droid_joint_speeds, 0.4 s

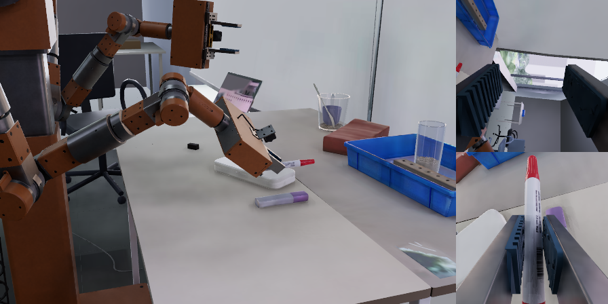R joints 101 -99 -71 -110 15 75 -9, 505 -288 86, 76 18 -63, -5 -94 -33, 13. L joints -86 -119 140 -122 11 53 -80, 482 -75 326, 71 -71 -7, 9 0 100, 50. Camera 144 -1127 401, 28 91 -30, 96 -29 0

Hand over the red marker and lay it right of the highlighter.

[-0.03, 0.10, -0.02, 0.06, -0.37, -0.05, -0.44, 0.92, 0.00, 0.00, 0.00, 0.00, 0.00, 0.00, 0.00, 0.43]
